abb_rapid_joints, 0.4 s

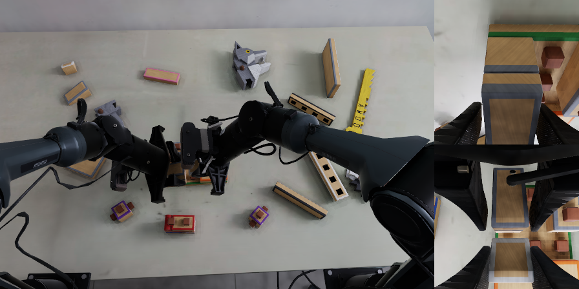R joints 39 110 -65 41 39 -83, 260 22 87, -1 50 -86, 100 5 2, 31. L joints -26 105 -47 -54 34 -74, 257 67 58, 5 -51 -86, 100 5 2, 47. Camera 4 0 717, 44 -3 -90, -2 -100 2
T_ROB_R: MoveAbsJ [39.0,109.6,-65.0,40.5,39.0,-83.2], vmax, fine, tool0;
T_ROB_R: g_MoveTo 30.9;
T_ROB_L: MoveAbsJ [-25.9,104.9,-47.1,-54.3,34.3,-74.2], vmax, fine, tool0;
T_ROB_L: g_MoveTo 46.5;

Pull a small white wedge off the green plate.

T_ROB_R: MoveAbsJ [39.0,109.6,-64.9,40.5,39.0,-83.2], vmax, fine, tool0;
T_ROB_R: g_MoveTo 0.0;
T_ROB_L: MoveAbsJ [-22.2,98.6,-48.0,-46.7,40.0,-80.0], vmax, fine, tool0;
T_ROB_L: g_MoveTo 47.3;
